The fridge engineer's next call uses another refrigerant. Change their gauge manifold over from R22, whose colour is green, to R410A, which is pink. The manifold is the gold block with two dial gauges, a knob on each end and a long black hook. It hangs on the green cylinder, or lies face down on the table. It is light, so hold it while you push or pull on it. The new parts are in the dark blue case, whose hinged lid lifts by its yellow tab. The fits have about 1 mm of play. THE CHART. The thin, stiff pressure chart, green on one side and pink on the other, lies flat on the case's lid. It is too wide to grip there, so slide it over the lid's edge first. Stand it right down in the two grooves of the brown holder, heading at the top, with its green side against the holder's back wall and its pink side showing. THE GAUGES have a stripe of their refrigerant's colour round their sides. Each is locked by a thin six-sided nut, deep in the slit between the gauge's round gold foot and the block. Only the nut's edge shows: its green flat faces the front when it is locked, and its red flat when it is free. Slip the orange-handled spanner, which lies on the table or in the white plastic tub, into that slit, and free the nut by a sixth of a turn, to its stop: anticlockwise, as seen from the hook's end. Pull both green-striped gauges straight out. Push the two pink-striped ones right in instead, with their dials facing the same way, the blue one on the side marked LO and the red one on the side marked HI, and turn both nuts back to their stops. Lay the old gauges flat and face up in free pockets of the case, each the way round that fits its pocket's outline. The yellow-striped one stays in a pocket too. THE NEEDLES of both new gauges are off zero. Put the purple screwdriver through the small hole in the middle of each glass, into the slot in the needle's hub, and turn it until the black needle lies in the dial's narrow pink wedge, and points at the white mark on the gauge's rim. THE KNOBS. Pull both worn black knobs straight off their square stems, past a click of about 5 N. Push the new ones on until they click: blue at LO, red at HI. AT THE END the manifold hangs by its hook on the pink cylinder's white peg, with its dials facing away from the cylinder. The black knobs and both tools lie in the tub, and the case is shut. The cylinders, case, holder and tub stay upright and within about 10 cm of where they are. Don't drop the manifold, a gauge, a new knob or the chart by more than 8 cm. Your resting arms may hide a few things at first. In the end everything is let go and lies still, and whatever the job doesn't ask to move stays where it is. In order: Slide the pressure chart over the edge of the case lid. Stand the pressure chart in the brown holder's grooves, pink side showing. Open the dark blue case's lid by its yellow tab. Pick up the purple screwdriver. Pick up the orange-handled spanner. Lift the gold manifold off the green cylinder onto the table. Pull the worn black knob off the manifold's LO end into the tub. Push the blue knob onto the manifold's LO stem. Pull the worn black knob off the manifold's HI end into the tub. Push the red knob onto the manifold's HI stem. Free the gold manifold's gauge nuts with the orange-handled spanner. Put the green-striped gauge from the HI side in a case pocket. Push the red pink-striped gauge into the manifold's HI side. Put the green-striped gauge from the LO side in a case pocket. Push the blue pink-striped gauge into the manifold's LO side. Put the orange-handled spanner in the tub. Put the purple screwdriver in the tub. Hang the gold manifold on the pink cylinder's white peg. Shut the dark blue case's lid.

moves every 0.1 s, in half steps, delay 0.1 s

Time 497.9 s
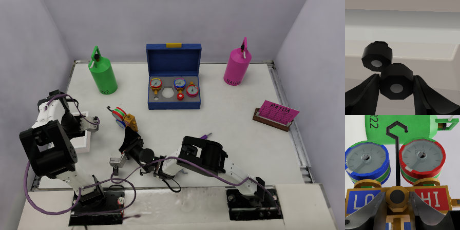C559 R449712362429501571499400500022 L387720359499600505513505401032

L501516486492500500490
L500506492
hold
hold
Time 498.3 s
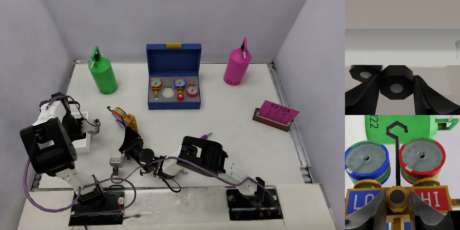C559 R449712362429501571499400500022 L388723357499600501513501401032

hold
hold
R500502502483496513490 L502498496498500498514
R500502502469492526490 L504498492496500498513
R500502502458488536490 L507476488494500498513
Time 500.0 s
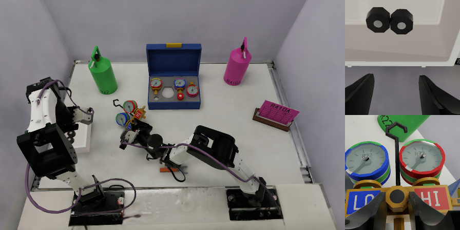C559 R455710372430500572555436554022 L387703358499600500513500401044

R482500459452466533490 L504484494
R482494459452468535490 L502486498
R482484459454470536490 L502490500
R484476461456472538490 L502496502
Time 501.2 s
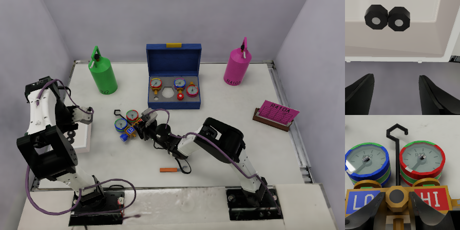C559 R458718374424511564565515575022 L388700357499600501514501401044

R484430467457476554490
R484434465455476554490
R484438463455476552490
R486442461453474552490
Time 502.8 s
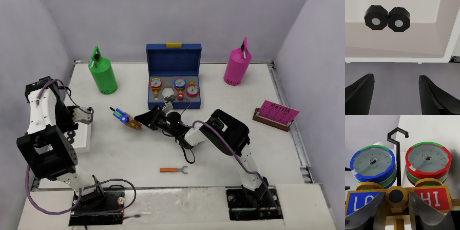C559 R460711378418508557527593525022 L388701357499600501514501401044

R488468461509480511490
R488468465510482509490
R490468471510486509490
R491470481508490508490
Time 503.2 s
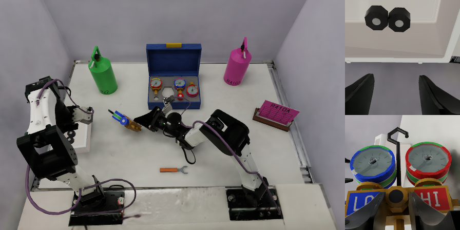C559 R459711375415508552524594525022 L388701357499600501514501401044

R495470490508496506490
R498470500508500506490
R502470508508504506490
R501472512508504506490
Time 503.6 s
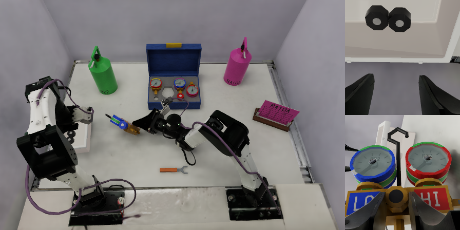C559 R458711372412507548522594527022 L388701357499600501514501401044

R501472512508504506490
R501472512506504506490
R501472512506504506490
R501474512506504506490
R501474512506504506490
R501474510506504506490
R501476510506504506490
R500478508504502504490
R500480506
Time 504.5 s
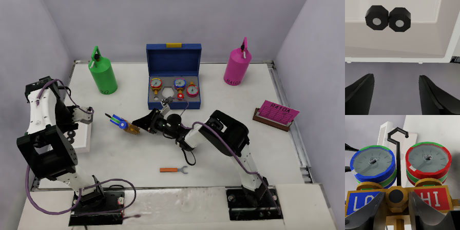C559 R458711372412506548521594528022 L388701357499600501514501401044

R500484504
R498488504
R498494502
hold
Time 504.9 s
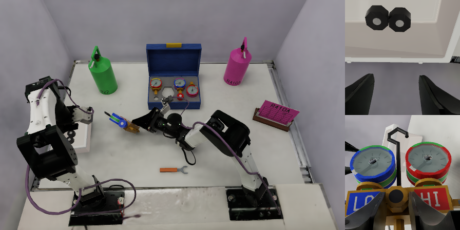C559 R458708372412504548520594529022 L388701357499600501514501401044

R500502504486498507490
R504500506471498514490
R505508510459496516490
R507518512453496516490
R505520510487498487490
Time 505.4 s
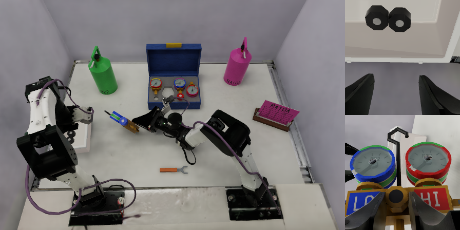C559 R459707373413504549515597520022 L388701357499600501514501401044

R500520504518498457490
R496514496545498436490
R496496496564498429490
R492484492572498430490
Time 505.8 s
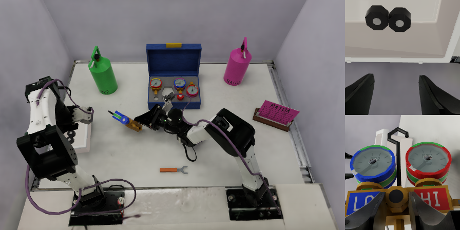C559 R460708375414513550529592527022 L388701357499600501514501401044

R491492489574498426490
R493508488574500422490
R495518490574502420490
R496520492574504420490
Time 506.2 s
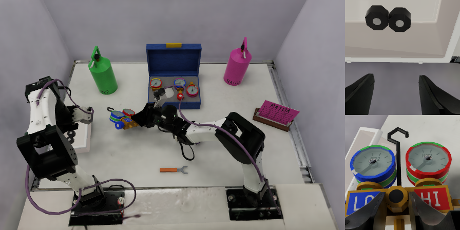C559 R458700373418517554551564557022 L388701357499600501514501401044

R496514492576504420490
R496504492576506422490 L500500496498500498500
R494494492578506424490 L502500494498496498500
R494492494580506426490 L546476510504494496500
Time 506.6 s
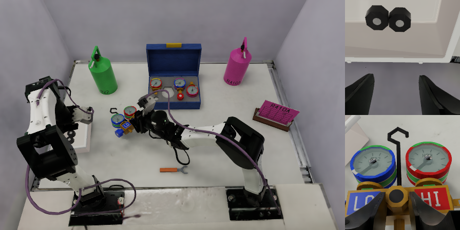C559 R456701371424523561565520573022 L388700358499600501514501401044

R494492494580506426490 L589452525510492495500
R494502496580506426490 L626430541516492493500
R494514496578508424490 L640420542521488489500
R490526495578508424490 L638424537521480487500
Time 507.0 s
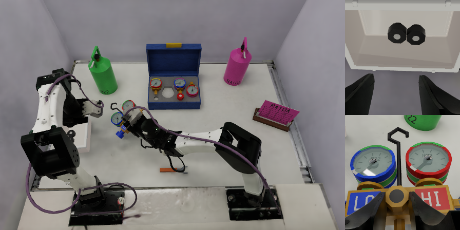C559 R454695367430518569564473572022 L400695365500600507511507401044

R488540493578510422490 L638434537519474483500
R488548493578510422490 L644452542517470479500
R488546493580510422490 L646468548515468475500
R490540495580508424490 L647490552512466471500
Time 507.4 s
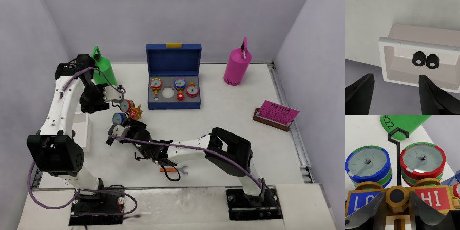C559 R452697365436513576549431553022 L423683374506598520515519403044

R492534496582508426490 L647498558510464466500
R492536494582508424490 L649498568514462465500
R490538491582508424490 L652498576518462463500
R489558489568506434490 L654500578518462461500
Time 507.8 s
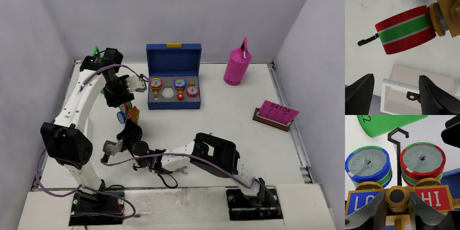C559 R451700364440503580524405521022 L447683382515596525528520406044

R489574489551502443490 L656502580518462461500
R490576491530500458490 L658508585516462459500
R490574491516500469490 L658512587516462457500
R490558491509498478490 L658522585514462455500
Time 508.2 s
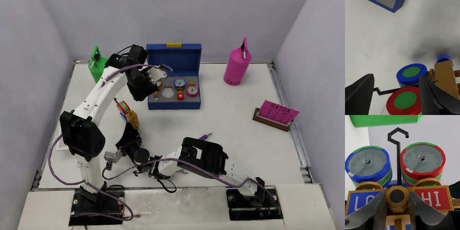C559 R450706364441497581503400499022 L470686392525591533543520412044

R490550491505498484490 L656528584513462453500
R490548491503498484490 L652538584511462450500
R490550491501498484490 L650546584509462448500
R490552491501498482490 L640560574504464454500
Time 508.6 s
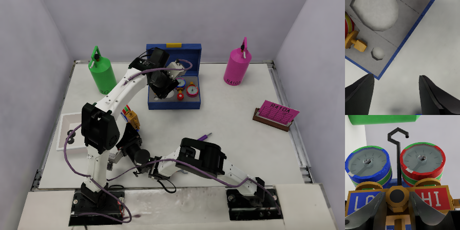C559 R451706364442496581502400496022 L492695401534586538558513420044

R489554489501496482490 L635568567502468458500
R490552491501496482490 L597538551504476468500
R494538492501498486490 L560506537507484474500
R496516496500498492490 L526474529509488480500
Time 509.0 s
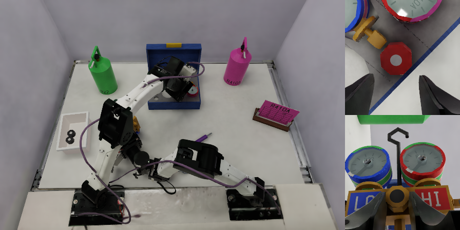C559 R450712364442498581497400495022 L509710407540583540569502427044

R496502500 L517458527513492483500
R498504500 L511462525513494487500
R498504500 L509462523513496489500
L507466518511496491500
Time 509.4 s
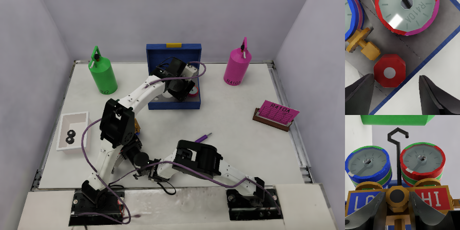C559 R450713363441499581495400495022 L511710408542581542571500429044

L501470512508498494500
L498474508506498496500
L496478506
L496482504
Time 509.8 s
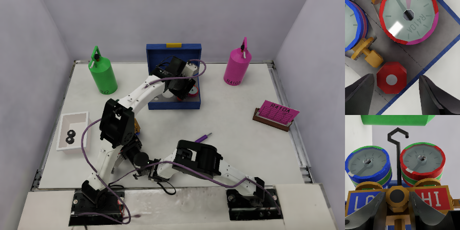C559 R450713363441499581495400495022 L512708410544578544571500430044

L496490502
hold
L498506500
L498506498
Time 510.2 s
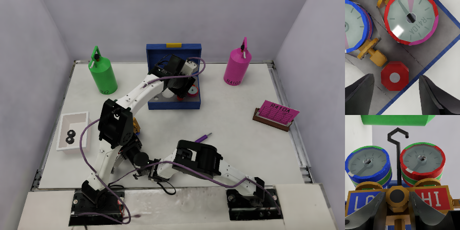C559 R449713363441499581495400495022 L512705410545577546572500430044

L498506498
L498506500
L498506500
L498506498
L498506500
L498506500
L498506498
L498518504500498500500
L498530506502496498500
L498538508
L498532508
L502514508504496496500
L502510508504496496500
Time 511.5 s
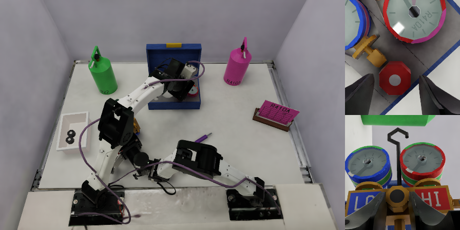C559 R449713363441499581495400495022 L511710410543578546572500431044

L500520502
L498520500
L500518500500498498500
L500510500
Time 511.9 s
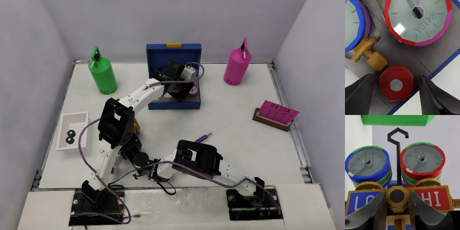C559 R449713363441499581495400495022 L511713410543578546573501431044

L500504500
L500504498500500498500
L498506496
hold
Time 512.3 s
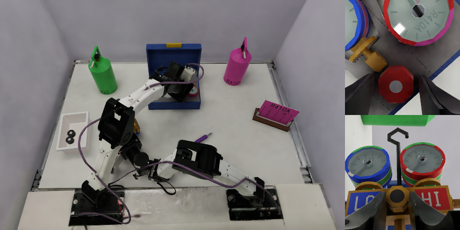C559 R449713363441499581495400495022 L511714410543578546573501431044

hold
hold
hold
hold
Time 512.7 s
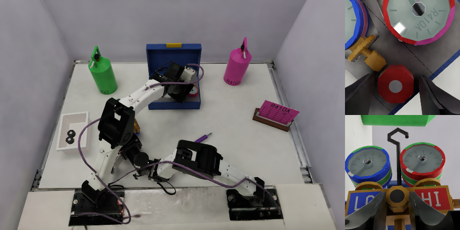C559 R449713363441499581494400495022 L511715410543578546573501431044

L500496500500500498460
L500496500498500500460
L502496500498500500470
L502498500498500500470
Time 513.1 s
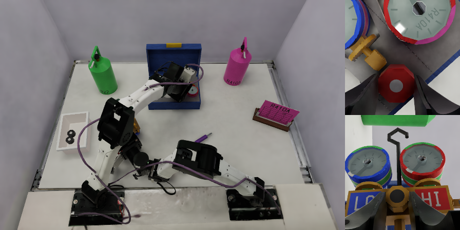C559 R449713363441499581494400495022 L511715410543577546573501431032

L502496498498500500469
hold
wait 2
L500506498
L500508498
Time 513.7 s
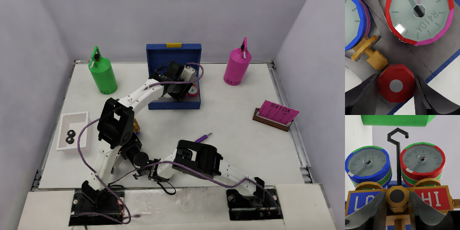C559 R449713363441499581494400495022 L511713410543577547573500432032

L500508498
L502508500
L502508500
L500508500
L500508500
L500508500
L500508500
L500508500
L496498494498500502490
L495490490494500504490
L492462492496498504490
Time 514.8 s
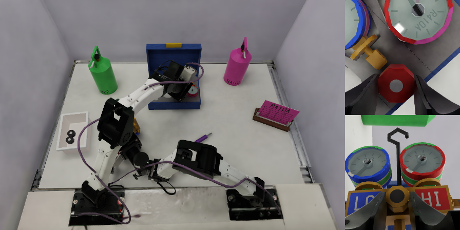C559 R449713363441499581494400495022 L511713410543578546573500432032

L494436496
L475424487500486500490
L451426475502474500490
L409442443498458502490
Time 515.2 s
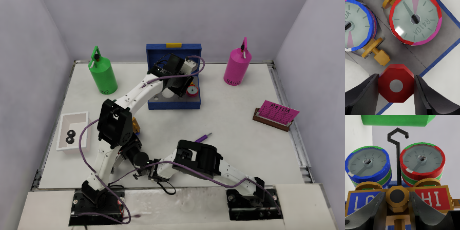C559 R449713363441499581495400495022 L511704410543577547574499433032

L378428423502444502490
L360416414506438500490
L356410416510434501490
L358424418510434501490
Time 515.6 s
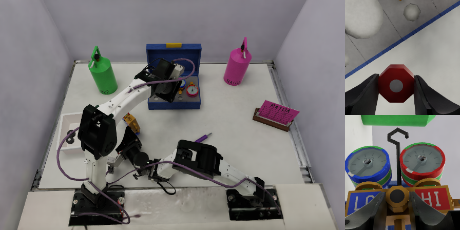C559 R449713363441499581495400495022 L495697397531580552587499450032

L354446414504432504490
L351460408500434506490
L349464404498432508490
L353462406500434506490
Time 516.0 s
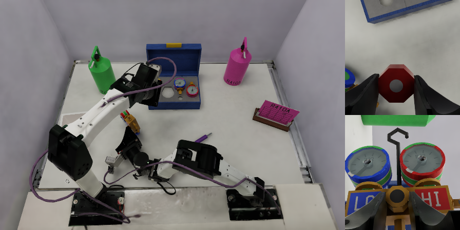C559 R449713363441499581495400495022 L476686384516578561597498477032

L357462406502436504490
L393494432500454504490
L426528456498468506490
L459542480496482508490
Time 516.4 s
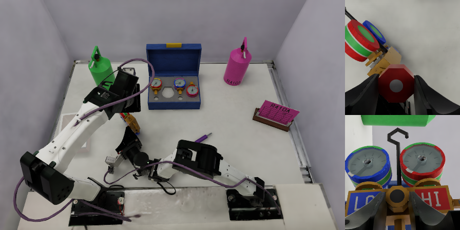C559 R449713363441499581495400495022 L459678372502576565600496502032

L476538493495490510490
L482516501500492508490
L484508505504492508490
L484508505504494508490
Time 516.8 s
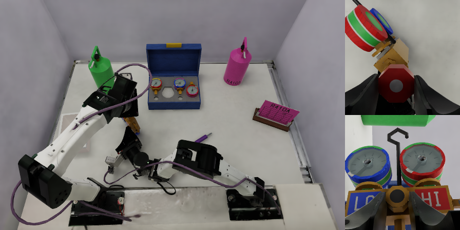C559 R449713363441499581495400495022 L457683369499578562600497505032

L484508505504494508490
L488506503502494506490
L492502504
L496500504
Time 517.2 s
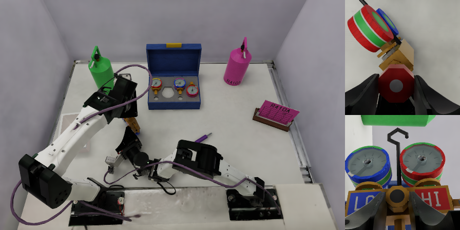C559 R449713363441499581495400495022 L455683369496578563600500508032

hold
hold
hold
hold
